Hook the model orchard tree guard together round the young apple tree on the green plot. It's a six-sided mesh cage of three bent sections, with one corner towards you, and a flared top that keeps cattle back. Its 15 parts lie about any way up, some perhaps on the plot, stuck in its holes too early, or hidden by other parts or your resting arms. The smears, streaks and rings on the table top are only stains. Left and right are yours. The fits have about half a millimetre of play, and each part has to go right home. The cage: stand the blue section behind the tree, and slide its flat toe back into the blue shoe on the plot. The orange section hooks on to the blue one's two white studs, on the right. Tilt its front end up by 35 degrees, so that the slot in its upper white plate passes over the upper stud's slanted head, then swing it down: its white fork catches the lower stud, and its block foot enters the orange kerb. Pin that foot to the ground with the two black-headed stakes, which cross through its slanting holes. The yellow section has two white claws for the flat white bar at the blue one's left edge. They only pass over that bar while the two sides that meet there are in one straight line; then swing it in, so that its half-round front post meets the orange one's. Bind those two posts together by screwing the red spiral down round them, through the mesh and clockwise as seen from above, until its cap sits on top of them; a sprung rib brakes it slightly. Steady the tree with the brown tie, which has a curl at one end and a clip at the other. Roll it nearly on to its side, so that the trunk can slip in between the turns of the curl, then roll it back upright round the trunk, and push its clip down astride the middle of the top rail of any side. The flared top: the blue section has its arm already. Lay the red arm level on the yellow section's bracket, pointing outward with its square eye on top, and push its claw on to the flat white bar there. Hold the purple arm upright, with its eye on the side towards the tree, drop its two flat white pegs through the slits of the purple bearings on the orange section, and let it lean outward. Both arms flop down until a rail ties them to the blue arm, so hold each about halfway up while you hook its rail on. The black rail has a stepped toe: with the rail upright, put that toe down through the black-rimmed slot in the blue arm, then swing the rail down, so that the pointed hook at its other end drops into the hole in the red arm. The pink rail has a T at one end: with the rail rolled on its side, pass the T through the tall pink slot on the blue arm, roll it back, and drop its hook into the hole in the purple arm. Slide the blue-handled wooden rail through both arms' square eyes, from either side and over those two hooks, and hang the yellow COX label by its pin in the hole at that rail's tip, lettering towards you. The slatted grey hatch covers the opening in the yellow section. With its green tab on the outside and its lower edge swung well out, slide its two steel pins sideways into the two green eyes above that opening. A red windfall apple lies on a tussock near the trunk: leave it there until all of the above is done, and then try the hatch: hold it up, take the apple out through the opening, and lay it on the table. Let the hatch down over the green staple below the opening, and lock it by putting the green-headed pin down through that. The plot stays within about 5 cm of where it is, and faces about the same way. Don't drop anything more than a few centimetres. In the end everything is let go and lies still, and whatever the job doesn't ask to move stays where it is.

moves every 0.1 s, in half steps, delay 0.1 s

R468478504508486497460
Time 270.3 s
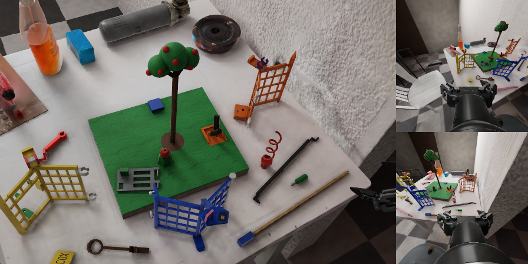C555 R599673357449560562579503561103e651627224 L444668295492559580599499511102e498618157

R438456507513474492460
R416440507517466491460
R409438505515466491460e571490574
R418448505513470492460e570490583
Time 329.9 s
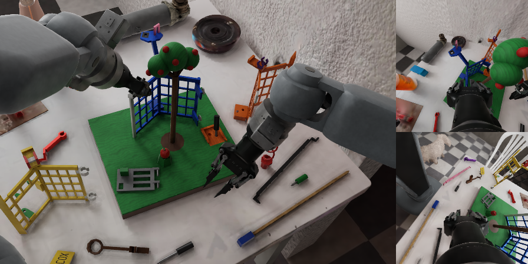C555 R523695357458588480419473552029e637633337 L487671404534583545581498442024e443556297

R502480544530478488500e488454545
R504480546532480488500e490448545
R509480549532480488500
R507480548530480488500
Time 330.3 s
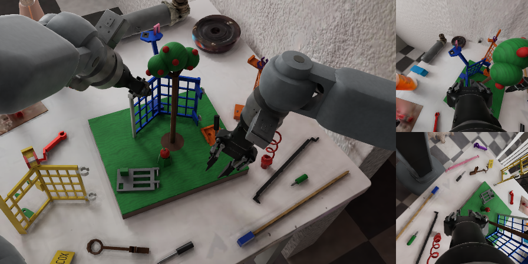C555 R524692367468594495410471533029e634625344 L487671404534583545581498442024e443556297

R504482546530480488500
R502480542530478488500e488454533
R504480544530480486500e490448534
R508480551532480486500
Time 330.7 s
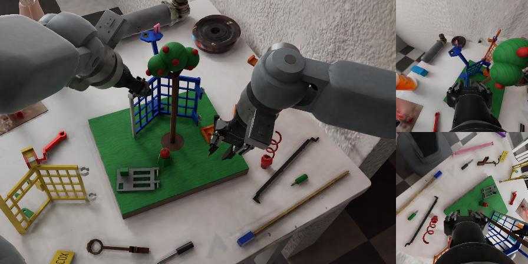C555 R526689377476596513404474514029e632619349 L487671404534583545581498442024e443556297

R506482546532480488500
R506482542530480488500
R505484538528480487500e491462520
R502486534524484489500e491460520
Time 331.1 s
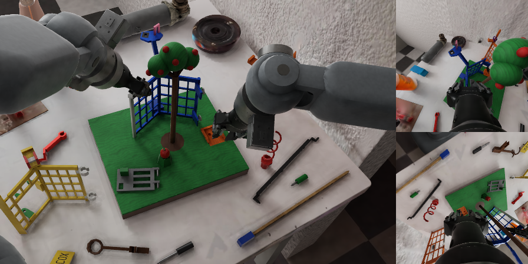C555 R528687386482593531402483495029e630614352 L487671404534583545581498442024e443556297

R501486528519486492500
R501492514509492496500
R500492512508494497500
R501492514509494496500
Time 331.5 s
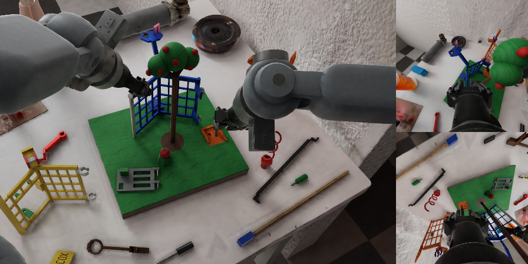C555 R528685390484591538402488487029e630609355 L487671404534583545581498442024e443556297

R499492514509494496500e496472511
R498492511509494496500e496470513
R500490512510494498500
R498494511508494499500
